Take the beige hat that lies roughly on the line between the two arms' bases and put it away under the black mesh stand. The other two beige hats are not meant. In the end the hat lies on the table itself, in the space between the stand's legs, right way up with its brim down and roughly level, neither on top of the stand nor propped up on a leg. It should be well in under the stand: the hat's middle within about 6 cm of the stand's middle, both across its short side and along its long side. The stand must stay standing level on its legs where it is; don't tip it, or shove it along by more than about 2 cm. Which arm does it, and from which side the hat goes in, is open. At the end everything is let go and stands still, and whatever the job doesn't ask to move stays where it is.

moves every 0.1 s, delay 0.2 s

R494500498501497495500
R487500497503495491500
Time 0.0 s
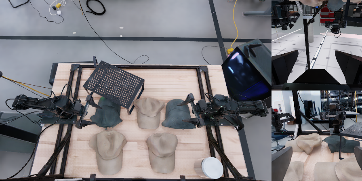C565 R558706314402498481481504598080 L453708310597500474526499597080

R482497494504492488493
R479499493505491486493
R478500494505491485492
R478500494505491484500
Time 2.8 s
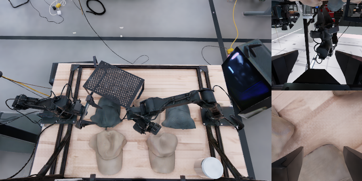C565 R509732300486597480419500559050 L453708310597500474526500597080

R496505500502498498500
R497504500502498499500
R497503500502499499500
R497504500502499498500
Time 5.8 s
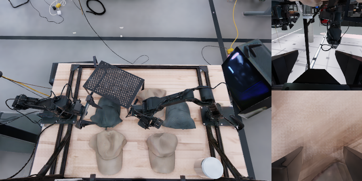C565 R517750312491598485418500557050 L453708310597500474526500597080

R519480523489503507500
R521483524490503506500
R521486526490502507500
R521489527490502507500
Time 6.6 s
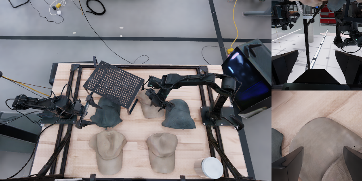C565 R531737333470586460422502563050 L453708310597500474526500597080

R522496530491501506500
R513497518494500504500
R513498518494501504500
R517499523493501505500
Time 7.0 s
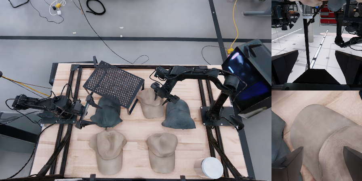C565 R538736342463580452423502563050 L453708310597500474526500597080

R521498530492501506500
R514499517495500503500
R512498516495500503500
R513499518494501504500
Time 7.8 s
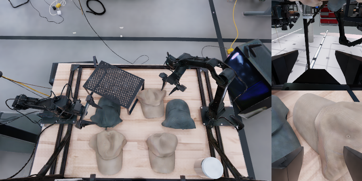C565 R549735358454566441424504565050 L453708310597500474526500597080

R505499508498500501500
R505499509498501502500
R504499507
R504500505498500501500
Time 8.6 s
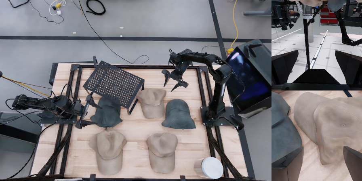C565 R552735363451562438424505565050 L453708310597500474526500597080

R502499503
hold
hold
hold
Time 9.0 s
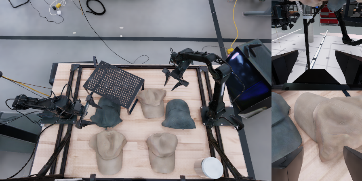C565 R553735364451561438424505565050 L453708310597500474526500597080

hold
R500514505499499501500
R499529509500497501500
R499523507
R499523506
R500527505499499500500
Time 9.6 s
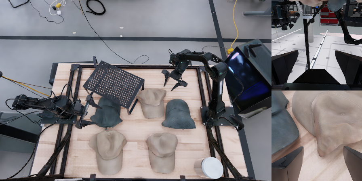C565 R553743366452561437422504563050 L453708310597500474526500597080

R500523504
R496517497
R493514491
R494511491
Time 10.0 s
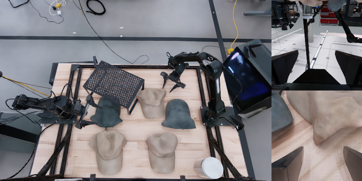C565 R552751367453560436422505562050 L453708310597500474526500597080

R494505492
R494501492
R494501492
R495501493
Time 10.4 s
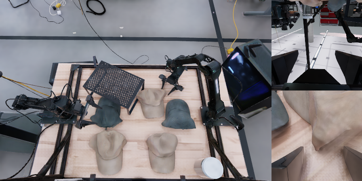C565 R549754363453560436422505562050 L453708310597500474526500597080

R497501495
R498501496
R497501496
R497501496
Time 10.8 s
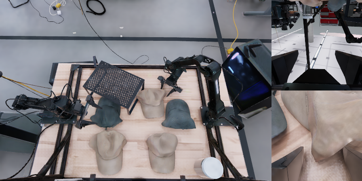C565 R548754362452560436422505562050 L453708310597500474526500597080

R498501496
R498501496
R499502496
R499501498500500499460
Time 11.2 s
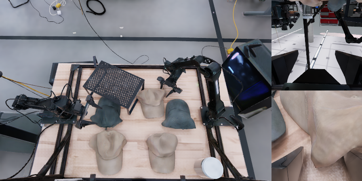C565 R547754360452560436422504562050 L453708310597500474526500597080

R500501499500500499460
R501501500500500500462
R501501500500500500482
R501500500500500500490
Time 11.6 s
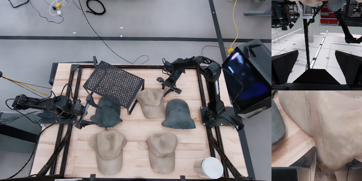C565 R546754359453560436422505562010 L453708310597500474526500597080

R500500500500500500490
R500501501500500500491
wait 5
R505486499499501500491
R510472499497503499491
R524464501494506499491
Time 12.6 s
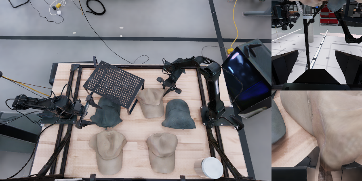C565 R547753360453560436422505562010 L453708310597500474526500597080

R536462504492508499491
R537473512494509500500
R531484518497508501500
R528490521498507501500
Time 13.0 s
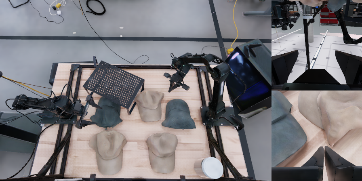C565 R559739362447555435429513569000 L453708310597500474526500597080

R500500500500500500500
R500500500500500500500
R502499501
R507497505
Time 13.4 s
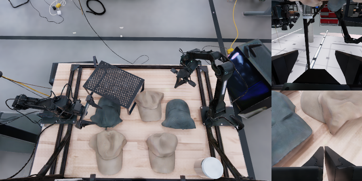C565 R562739365445555437431512571000 L453708310597500474526500597080

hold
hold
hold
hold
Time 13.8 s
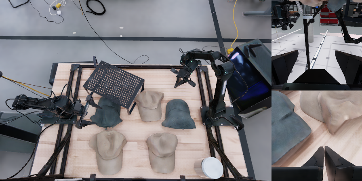C565 R565738367444555438432512572000 L453708310597500474526500597080

R488505499503498499531
R477510498506496498531
R472514496508494497540
R476515498508494497524
R485510498505496498513
R489509498504497499500
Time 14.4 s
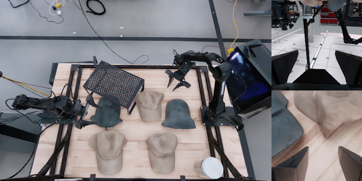C565 R555743365450562440427508568047 L453708310597500474526500597080

R489510498504498499500
R489511496504497498500
R492509496503498499500
R496505498
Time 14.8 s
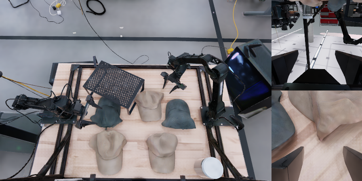C565 R551747364453566441425506566049 L453708310597500474526500597080

R497505499
R498505499500499499500
R498505498
R498505498
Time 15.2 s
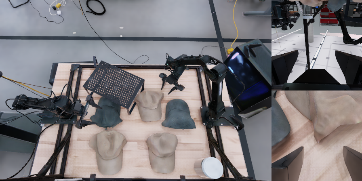C565 R549749363454567442424505565049 L453708310597500474526500597080

R498505498
R498505499501500500500
R498504499
R499502499
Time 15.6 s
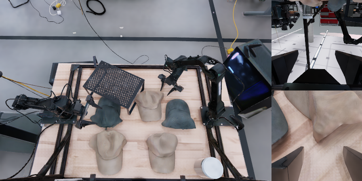C565 R548751363455568442424505565049 L453708310597500474526500597080

hold
hold
hold
R495503494
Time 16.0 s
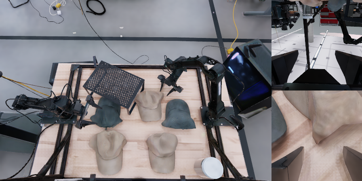C565 R548751362455568442424504564049 L453708310597500474526500597080

R492506490
R493505491
R494502493
R495502493
R495502492
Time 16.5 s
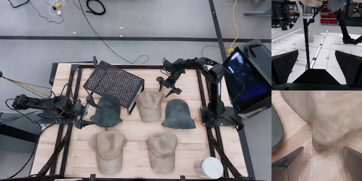C565 R546753359455568442424505565049 L453708310597500474526500597080

R495501494
R496501496
R497501497
R497500496
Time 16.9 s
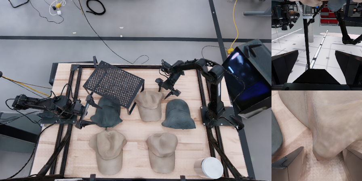C565 R544754356455568442424505564049 L453708310597500474526500597080

R498501496
R497500496
R497500497
R499500498500499499460
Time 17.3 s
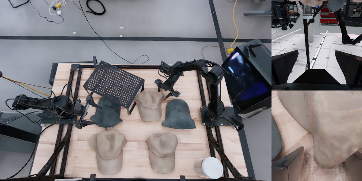C565 R543754355455568442424505564049 L453708310597500474526500597080

R500500500500499499460
R500500501500500500463
R499500500500500501482
R500500500500500500491
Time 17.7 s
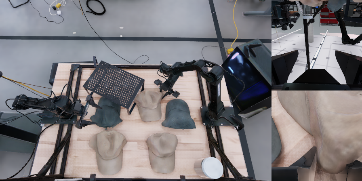C565 R542754354456568442424506564009 L453708310597500474526500597080

R500500500500500500491
R500500500500500500492
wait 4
R500498500
R501495500499501500492
R501493500
R501494500498501500492
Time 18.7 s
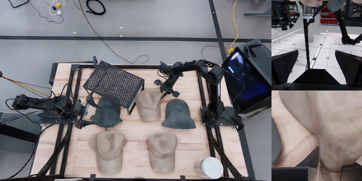C565 R542753355456568442424505564009 L453708310597500474526500597080

R500494500
R500493499498501501492
R500495500
hold
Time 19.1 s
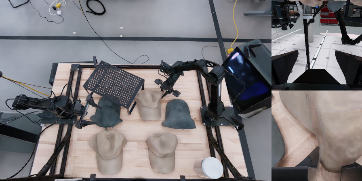C565 R543751355455567441424507565009 L453708310597500474526500597080

hold
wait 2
R506493499498502499492
R512486498496505499492
R524479499494508499492
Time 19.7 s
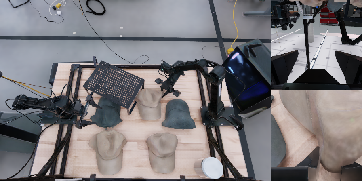C565 R543750354454566441425507566009 L453708310597500474526500597080

R532476499493510499492
R535478502493511499492
R533483505494510499492
R526488505495508499492
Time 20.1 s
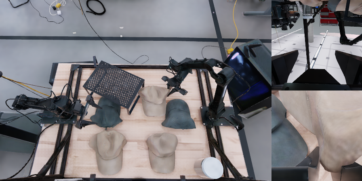C565 R555741355448562441435515574009 L453708310597500474526500597080

R525491511495510500492
R527493518495512500492
R523494518496511500492
R515497523497512500492
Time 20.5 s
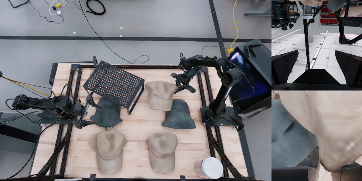C565 R566736360439558446447521582008 L453708310597500474526500597080

R512501530497515500492
R510501527498513500492
R502503528498513499492
R496504533498514499492
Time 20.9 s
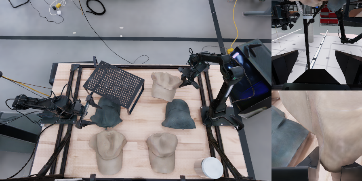C565 R571736370431556455462524589008 L453708310597500474526500597080

R496504529498513500492
R490504526499512500492
R483506527499513500492
R483505527499512500492
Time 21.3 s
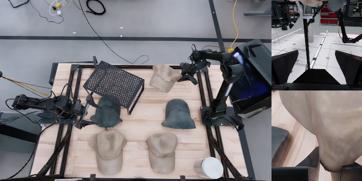C565 R569738380425556466477527594008 L453708310597500474526500597080

R480504522500510500492
R474505520500510499492
R475504518500509499492
R477503514501506500492
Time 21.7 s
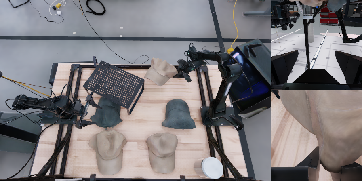C565 R560740390421557478493527596008 L453708310597500474526500597080

R479503509501504500492
R481503508501504500492
R485503506500503500492
R490502504
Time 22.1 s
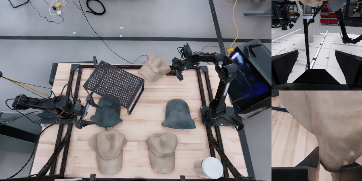C565 R551741394420557484500527596008 L453708310597500474526500597080

R491501503501501499492
R492501502
R493501502
R494501502500501500492
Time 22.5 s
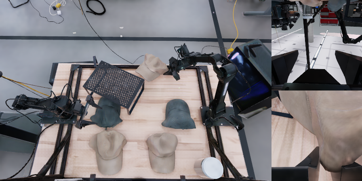C565 R547742396420558486503526596008 L453708310597500474526500597080

R495501502
R496500502
R495501501
R495501501500501500492
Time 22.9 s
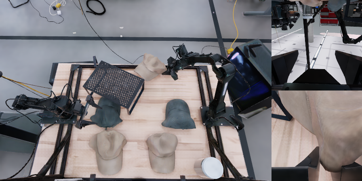C565 R545742396420558487503526596008 L453708310597500474526500597080

R497501501
hold
hold
hold
